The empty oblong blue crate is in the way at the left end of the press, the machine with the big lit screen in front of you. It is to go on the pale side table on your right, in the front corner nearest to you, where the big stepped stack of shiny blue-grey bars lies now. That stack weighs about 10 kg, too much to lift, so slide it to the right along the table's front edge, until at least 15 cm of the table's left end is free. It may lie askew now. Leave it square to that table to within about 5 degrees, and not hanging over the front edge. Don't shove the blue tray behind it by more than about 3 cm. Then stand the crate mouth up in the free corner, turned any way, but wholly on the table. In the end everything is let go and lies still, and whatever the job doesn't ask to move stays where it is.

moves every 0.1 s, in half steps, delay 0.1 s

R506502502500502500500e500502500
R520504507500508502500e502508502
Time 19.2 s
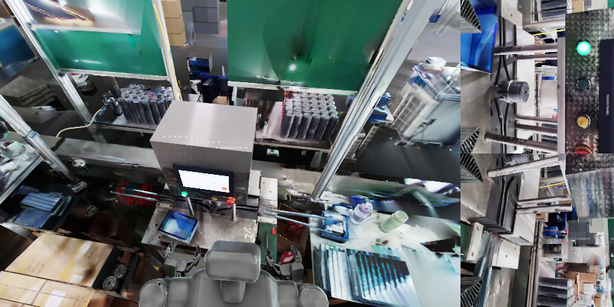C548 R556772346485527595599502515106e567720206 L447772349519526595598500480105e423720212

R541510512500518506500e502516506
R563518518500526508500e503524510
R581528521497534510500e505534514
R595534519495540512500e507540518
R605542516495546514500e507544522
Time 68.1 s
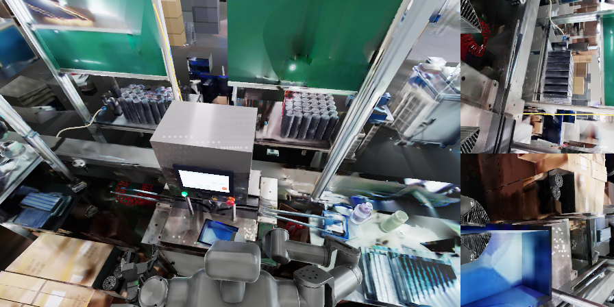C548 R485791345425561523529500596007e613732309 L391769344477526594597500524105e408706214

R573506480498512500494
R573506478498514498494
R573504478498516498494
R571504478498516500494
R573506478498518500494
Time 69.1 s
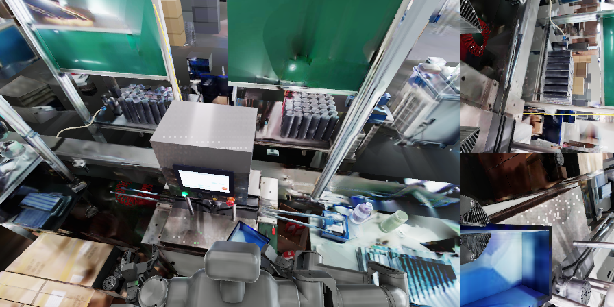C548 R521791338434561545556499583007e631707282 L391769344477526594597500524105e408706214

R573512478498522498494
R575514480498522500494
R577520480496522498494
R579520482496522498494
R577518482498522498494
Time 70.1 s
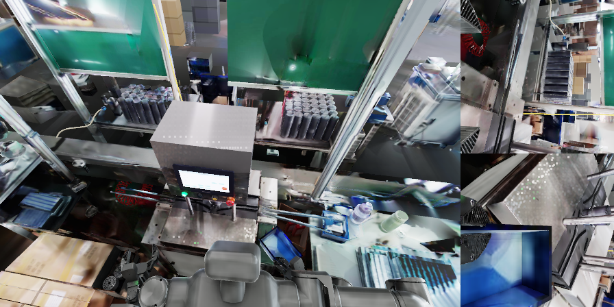C548 R554795333455561565582500557007e632690272 L391769344477526594597500524105e408706214

R577524484496522498494
R577524486498522498494
R577524486498522498494
R577526488498522498494
R575524488498522498494
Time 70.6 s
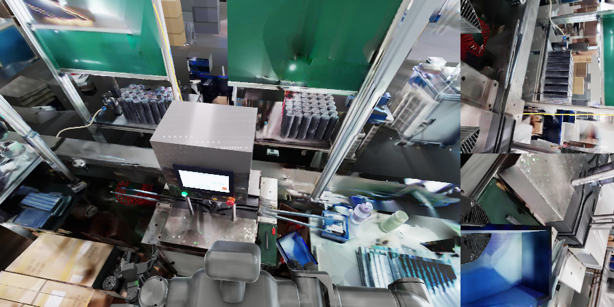C548 R574800332470561574593500538007e632690271 L391769344477526594597500524105e408706214

R573526488498522500494
R573526488498522500494
R575526488498522498494
R575524488498522498494
R575524488498522498494
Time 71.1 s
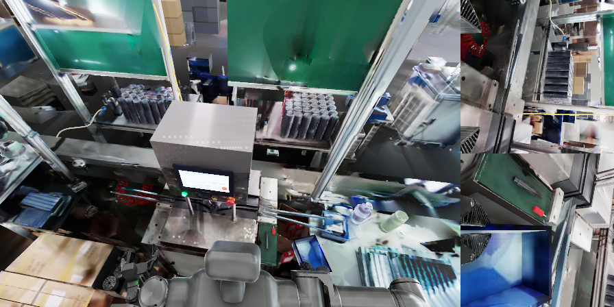C548 R592805331485561578598501519007e632693271 L391769344477526594597500524105e408706214

R573524488498522498494
R573524488498522500494
R573524488498522500494
R571528488498520498494
R569532490498520498494
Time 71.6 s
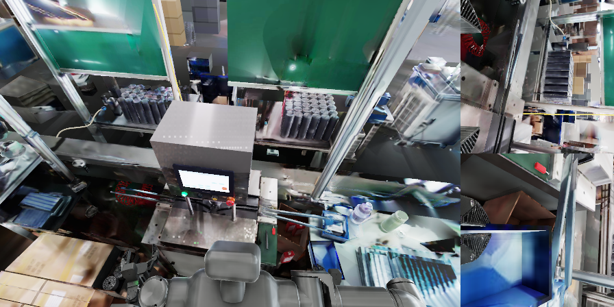C548 R609809330499561579600501500007e632697271 L391769344477526594597500524105e408706214

R563538490498518498494
R559544489498516500494
R545556491498510500494
R533564492
R516566493
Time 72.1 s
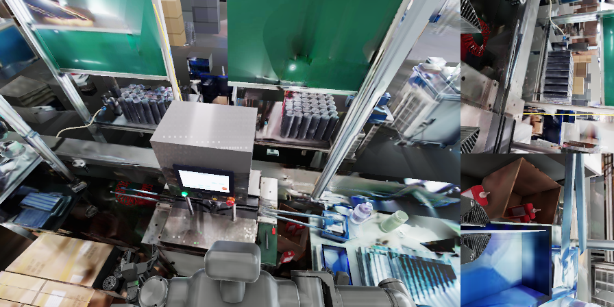C548 R624819329512561578599501484007e631706273 L391769344477526594597500524105e408706214

R512558493
R510546493
R508526492
R506522492
R506524494
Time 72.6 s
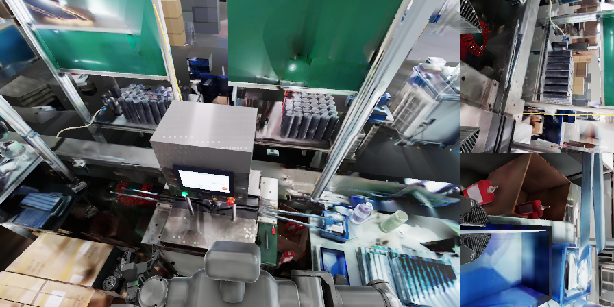C548 R626831329512561578599501485007e629718275 L391769344477526594597500524105e408706214

R504524494
R504518496
R504516496
R504516498
R506516496
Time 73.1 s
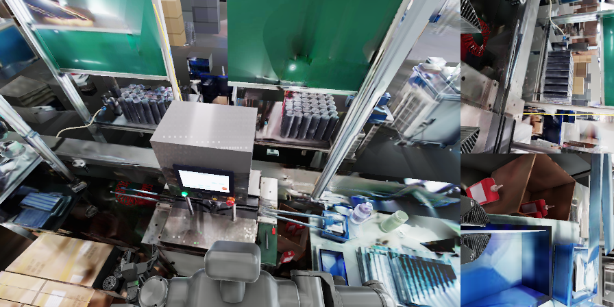C548 R626836328512562578599501485007e627722275 L391769344477526594597500524105e408706214

R506514498
R504510496
R500508494
R500508492
R500508492
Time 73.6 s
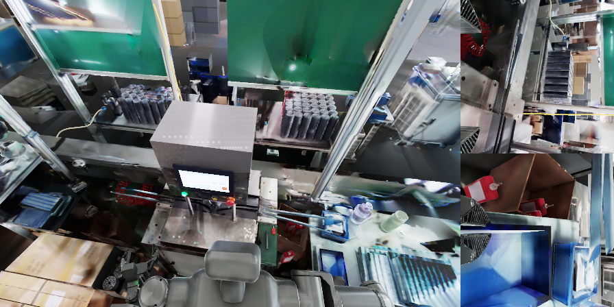C548 R626838329512561579599501485007e626724275 L391769344477526594597500524105e408706214

R500508492
R500508492
R500508492
R500508492
R500508492
R500508492
R500508492
R500508492
R500508492
R500504496496502500515
R500500498496502500515
R500498498498500500534
R504498498500500498527
R504500496500500498518
R504502496498500498507
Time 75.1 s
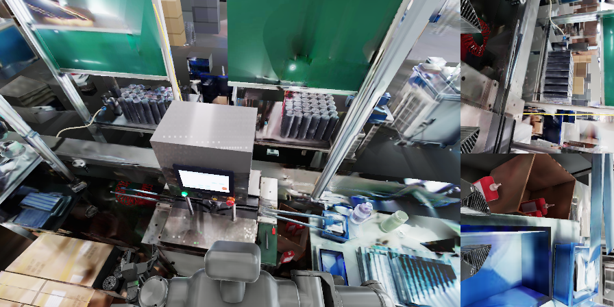C548 R626837329512561578599501484038e626724275 L391769344477526594597500524105e408706214

R504502494
R504502496
hold
hold
R499468484
R498434472
